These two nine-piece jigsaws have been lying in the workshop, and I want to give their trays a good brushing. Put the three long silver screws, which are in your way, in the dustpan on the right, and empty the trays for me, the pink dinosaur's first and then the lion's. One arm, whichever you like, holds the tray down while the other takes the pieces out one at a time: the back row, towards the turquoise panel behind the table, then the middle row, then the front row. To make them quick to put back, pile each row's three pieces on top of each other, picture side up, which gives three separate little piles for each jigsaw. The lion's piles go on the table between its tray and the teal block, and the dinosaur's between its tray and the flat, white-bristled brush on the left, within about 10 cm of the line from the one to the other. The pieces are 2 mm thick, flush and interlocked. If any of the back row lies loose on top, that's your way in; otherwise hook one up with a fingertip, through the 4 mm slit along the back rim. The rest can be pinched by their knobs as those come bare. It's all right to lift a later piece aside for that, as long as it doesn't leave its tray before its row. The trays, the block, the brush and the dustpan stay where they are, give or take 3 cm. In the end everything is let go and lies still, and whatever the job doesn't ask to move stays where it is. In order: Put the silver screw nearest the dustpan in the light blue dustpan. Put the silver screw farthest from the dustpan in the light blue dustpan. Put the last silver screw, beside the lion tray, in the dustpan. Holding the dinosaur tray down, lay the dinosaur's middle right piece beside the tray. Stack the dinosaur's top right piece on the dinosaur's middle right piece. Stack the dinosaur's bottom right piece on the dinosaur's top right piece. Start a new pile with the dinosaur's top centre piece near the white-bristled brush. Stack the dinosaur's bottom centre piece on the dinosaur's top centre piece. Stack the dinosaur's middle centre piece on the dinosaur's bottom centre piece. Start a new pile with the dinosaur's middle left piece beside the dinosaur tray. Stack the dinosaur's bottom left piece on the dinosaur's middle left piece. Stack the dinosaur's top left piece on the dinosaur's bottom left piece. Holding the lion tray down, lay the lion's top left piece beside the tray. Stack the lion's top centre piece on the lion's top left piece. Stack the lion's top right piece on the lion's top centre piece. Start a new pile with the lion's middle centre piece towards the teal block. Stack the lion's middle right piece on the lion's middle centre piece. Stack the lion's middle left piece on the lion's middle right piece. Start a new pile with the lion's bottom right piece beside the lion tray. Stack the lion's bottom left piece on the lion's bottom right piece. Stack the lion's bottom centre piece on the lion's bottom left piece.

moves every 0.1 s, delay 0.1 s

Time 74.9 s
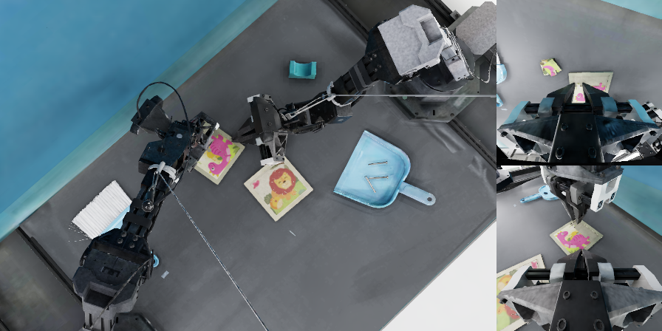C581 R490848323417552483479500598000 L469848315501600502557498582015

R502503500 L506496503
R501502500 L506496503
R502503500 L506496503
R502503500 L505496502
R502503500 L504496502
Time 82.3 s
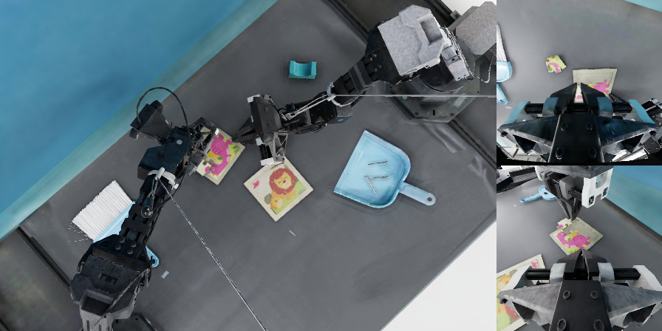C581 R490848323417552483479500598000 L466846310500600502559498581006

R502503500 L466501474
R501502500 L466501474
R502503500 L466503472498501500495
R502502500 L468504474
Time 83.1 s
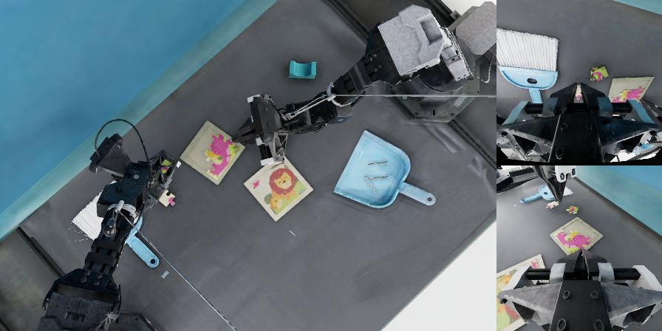C581 R490848323417552483479500598000 L448848294500600502559498581006

R502502500 L496512494497499500495
R501503501 L497511495496500500495
R502503500 L496511495496500500514
R502503500 L496511495497500500510
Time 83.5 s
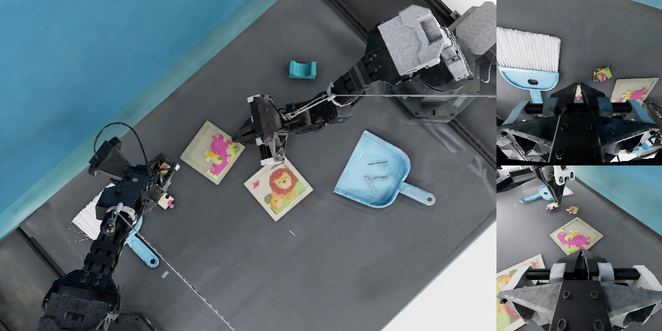C581 R490848323417552483479500598000 L448849294501600502559498581008

R501502500 L496511496497499500507
R501502500 L497510496497499500500
R502503500 L497510496
R502503500 L498507497
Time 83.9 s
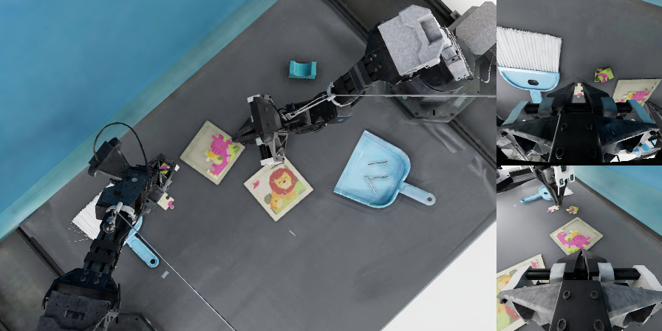C581 R490848323417552483479500598000 L448850293501600501558499581015

R501502500 L499498501501500500500
R502503500 L500489504503500499500
R502503500 L510486515504500499500
R501502500 L520485524503500499500
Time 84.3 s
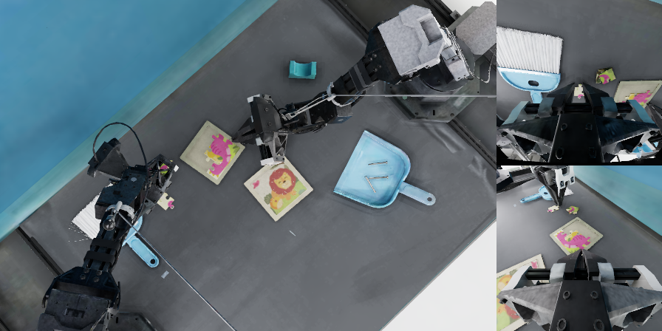C581 R490848323417552483479500598000 L448850294501600501558499581015

R501503501 L529487531
R502503500 L534492533
R501503501 L534493532
R501502500 L533495532
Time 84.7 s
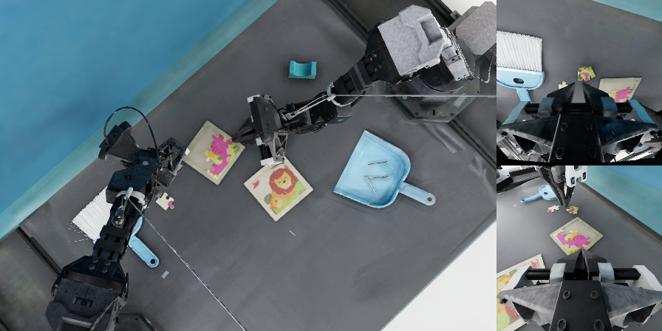C581 R490848323417552483479500598000 L456847304501600502558498581015

R502503500 L533496533
R502503500 L533497532501501500500
R501503501 L533497531
R502503500 L531496530
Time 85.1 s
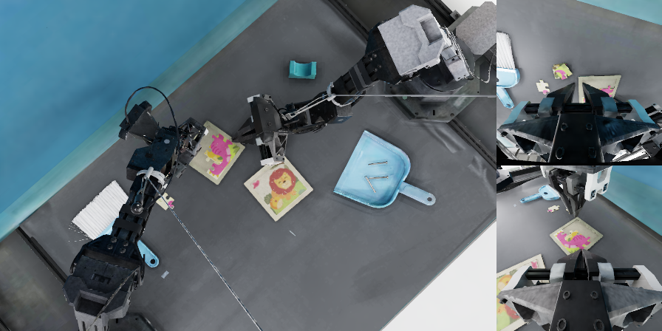C581 R490848323417552483479500598000 L466847315501600501559498581015

R501502500 L527496526
R501502500 L524495523
R502503500 L517494516
R501502500 L516493513
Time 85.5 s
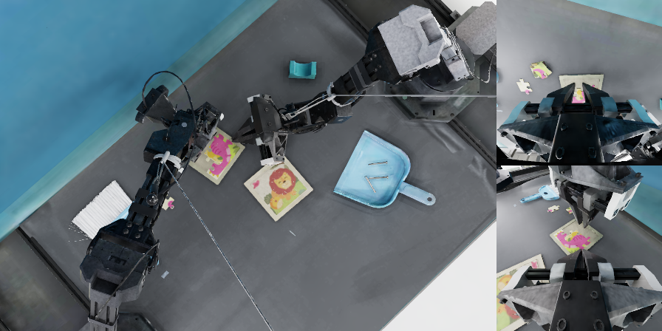C581 R490848323417552483479500598000 L472848321501600501559499581015

R501502500 L515493513
R502503500 L515494512
L514493510
R502503500 L514492510
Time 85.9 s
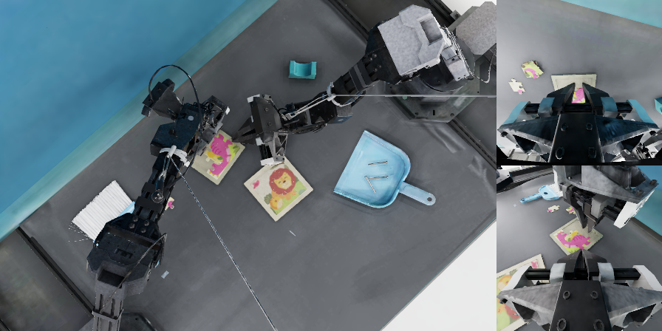C581 R490848323417552483479500598000 L475849324501600501559499581015

R502503500 L512492510
R502503500 L513492510
R501502500 L512492509
L511492507
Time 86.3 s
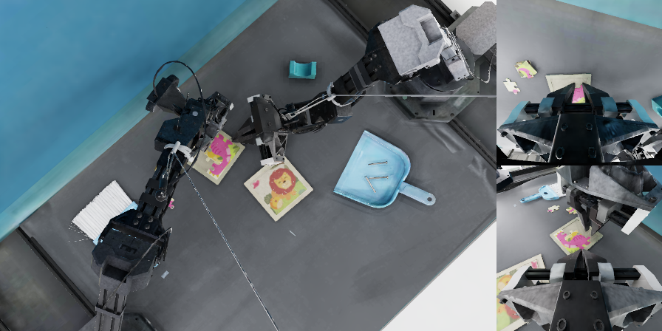C581 R490848323417552483479500598000 L477849327501600500559499581015

R502503500 L508491505
R501502500 L507491504
R501502500 L507492503
R501502500 L507491504
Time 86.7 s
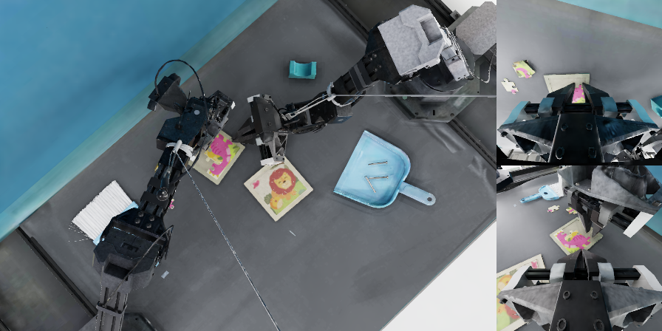C581 R490848323417552483479500598000 L477849327501600501559499581015

R502503500 L506492503
R501502500 L503494502
R502503500 L502495501
R502503500 L500496502
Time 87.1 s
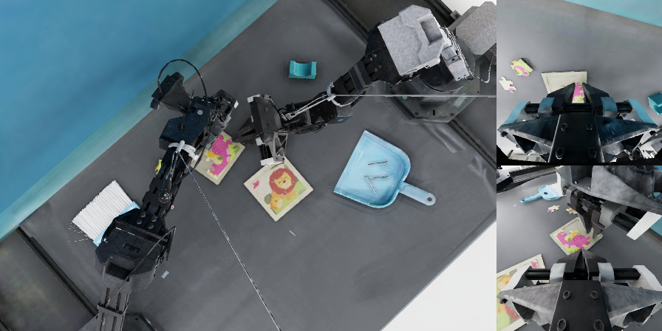C581 R490848323417552483479500598000 L479848327501600502559498581015

R501502500 L501497501
R501502500 L500496501
R501503501 L500497501
R501502500 L500498500
R502503500 L501497500
R501502500 L500498500
R502503500
R501502500
R502502500
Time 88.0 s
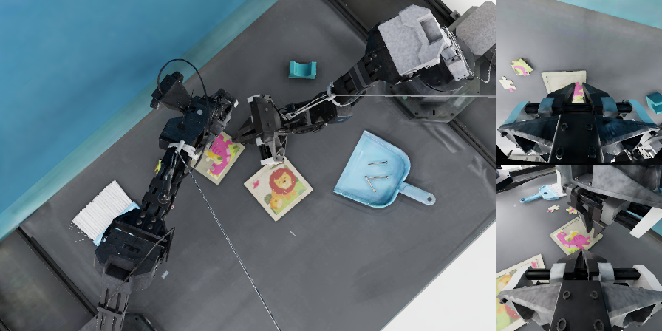C581 R490848323417552483479500598000 L479847328502600502559497581015

R502503500
R502503500
R501502500 L500505498499501500500
R502503500 L499507497498502500500
R502503500 L500509497498502500500
R502503500 L500511496497502500500
R501502500 L498514495497501501500
R501503501 L497517495496501501500
R502503500 L498519495496500501500
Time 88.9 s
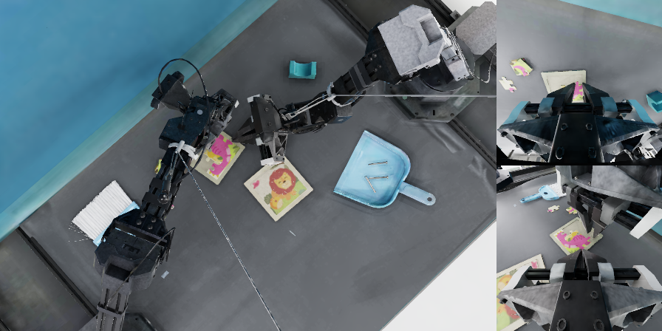C581 R490848323417552483479500598000 L479847327502600502560497580015

R501502500 L498517496497500501500
R501502500 L498514496497501501500
L498512496
R502503500 L498512496
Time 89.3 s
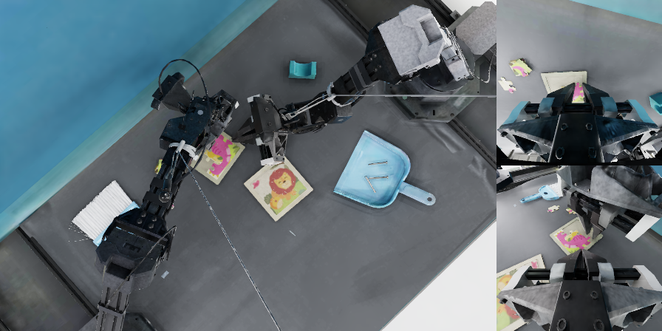C581 R490848323417552483479500598000 L479848327502600501560498580015

R502503500 L498513496
R502503500 L498512497
R502503500 L498509498
R502502500 L499505499
R502502500 L500503499
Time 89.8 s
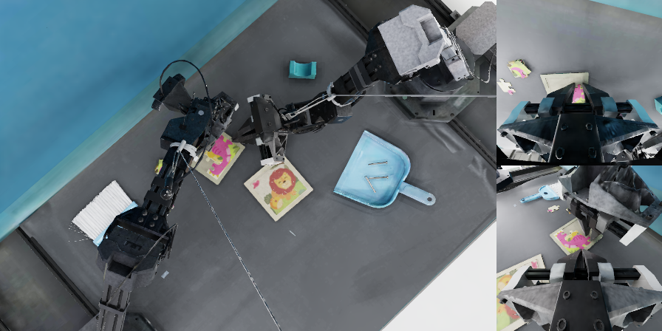C581 R490848323417552483479500598000 L479851327501600500561500580015

R501502500 L500503499
R501502501 L500503499
R501502500 L500503499
R501502500 L500502499
R502503500 L500503499
R502503500 L500502499
R502502500 L500502499
R502503500 L500502499
R502503500 L500502499
R501502500
R501502500 L501502499
R502503500 L500502499
R502502500 L500502499
R501503501 L500502499
R501502500 L500502499
R502503501 L500502499
R502503500 L500502499
R502502500 L499502499
R501502500 L500502499
R501502500 L500502499500500500485
R502503500 L499502499500500500485
R502503501 L500502499500500500494
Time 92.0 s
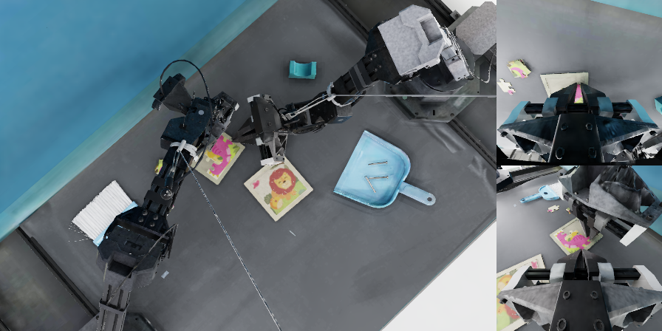C581 R490848323417552483479500598000 L479851327501600499561500580006

R501502500 L499502499499499500495
R502503500 L500502498499500500495
L500500500
L501499500501500500495
R502503500 L501496501
R502502500 L500494502
R502503500 L500493502502500499495
R501502500 L500489503503499499495
R502503500 L501486504503500499495
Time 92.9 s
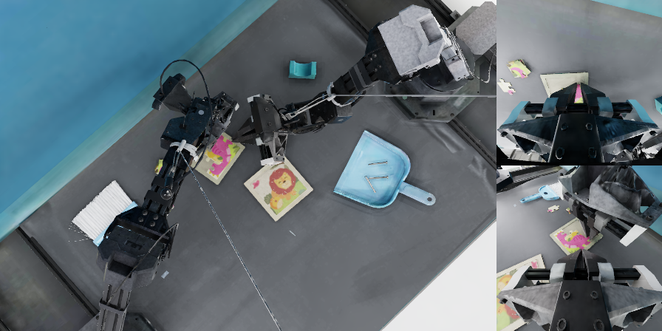C581 R490848323417552483479500598000 L479851327501600499561500579006

R501502500 L502483504504500499495
R501502501 L502483504503499499495
R501502500 L501484504503499499495
R501502500 L501484505503500499495
R502503500 L502485504503500499495
R502502499 L502484504503500499495
R501502500 L501484505504499499495
R502503500 L501485505503499499495
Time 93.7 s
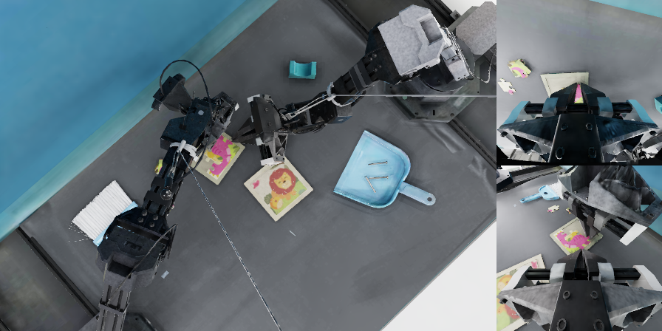C581 R490848323417552483479500598000 L479849327501600500561499579006

R501502500 L501490503
R501502500 L501495502
L501497502
R501502500 L501497502
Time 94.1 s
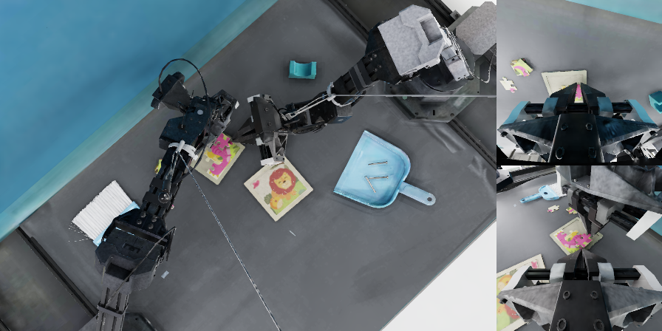C581 R490848323417552483479500598000 L479847327502600501560498580006

R501502500 L499498502
R501503501
R502503500
R501502500
R501502500
R501502500
R501502500 L490500489
R501502500 L480500478
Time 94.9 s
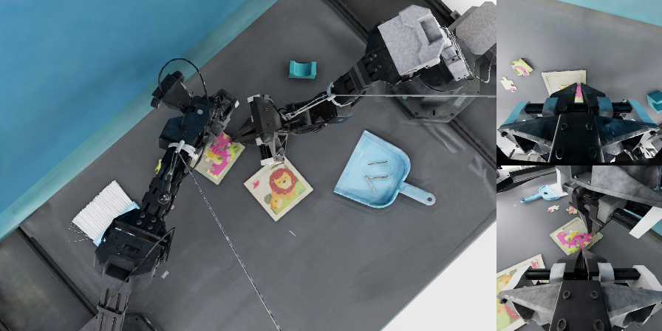C581 R490848323417552483479500598000 L479846327502600502560497580006

R501502500 L482501481
R501503501 L475504479
R502503500 L470505473
L466504468
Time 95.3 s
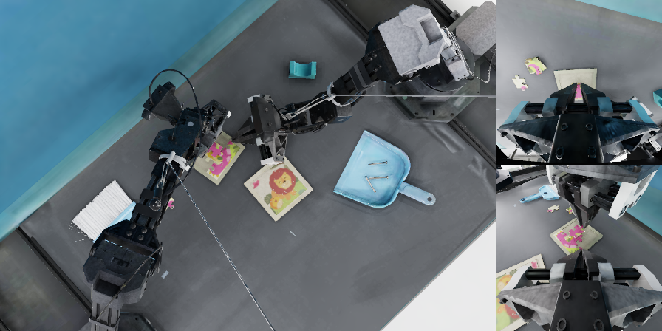C581 R490848323417552483479500598000 L473845319502600503560496580006

R501502500 L474505476
R501502501 L474506476
R502503500 L472507470
R501502500 L467507466
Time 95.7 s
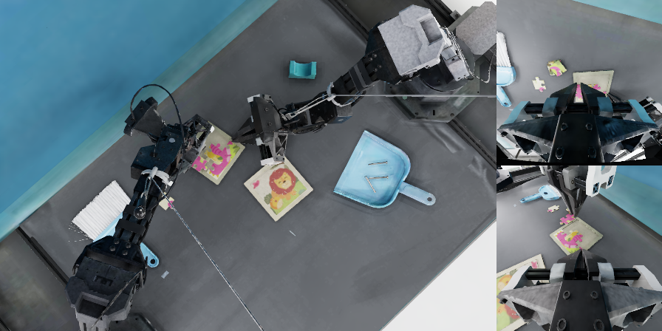C581 R490848323417552483479500598000 L464844311502600504560495580006

R501502500 L474507474
L474508473
R501502500 L472509469497500501495
R501502500 L468508465497500501495
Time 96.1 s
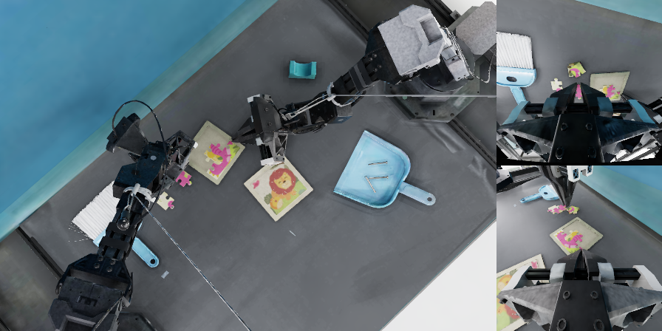C581 R490848323417552483479500598000 L456844303502600505560495580006

R501502500 L475508474497500501495
R502503500 L479516476497500501495
R502503500 L481523474497500501495
R501502500 L486524478496500501495
